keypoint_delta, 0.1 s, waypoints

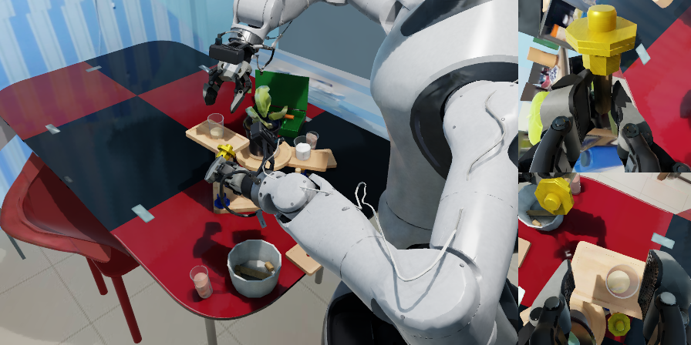R -91 500 858, -35 69 -63, -91 -10 40, 59. L -93 582 714, -69 26 68, 54 80 24, 14. Camera 851, 0 63 78, 100 0 0

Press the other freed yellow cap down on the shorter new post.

R542517424499507506491498508 L500499500491489496506511503
